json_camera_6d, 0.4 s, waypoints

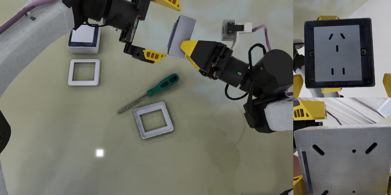R 89 -107 635, -88 -46 11, 15 -5 99, 86. L 44 -139 604, 90 24 36, 30 -95 -13, 94. Camera 730, 0 -43 -90
{"right": {"position": [0.089, -0.107, 0.635], "rotation": [0.445, -0.888, -0.113, 0.152, -0.049, 0.987], "gripper": 0.086}, "left": {"position": [0.044, -0.139, 0.604], "rotation": [-0.307, -0.220, 0.926, 0.300, -0.946, -0.125], "gripper": 0.094}}

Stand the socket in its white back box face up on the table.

{"right": {"position": [0.089, -0.106, 0.636], "rotation": [0.445, -0.889, -0.112, 0.153, -0.047, 0.987], "gripper": 0.071}, "left": {"position": [0.043, -0.138, 0.617], "rotation": [-0.328, -0.211, 0.921, 0.294, -0.949, -0.112], "gripper": 0.094}}
